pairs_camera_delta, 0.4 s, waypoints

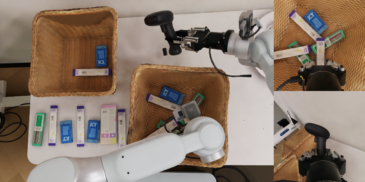R 110 -178 752, -82 -21 53, 53 -63 57, 35. L 200 136 854, 13 10 99, 91 -40 -8, 28. Camera 905, -10 -15 -98

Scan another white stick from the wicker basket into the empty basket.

R: position x=+0 y=+0 z=+0 rotation rx=+0.0 ry=-0.1 rz=-0.1 grip=-35 | L: position x=-1 y=+0 z=-5 grip=-5
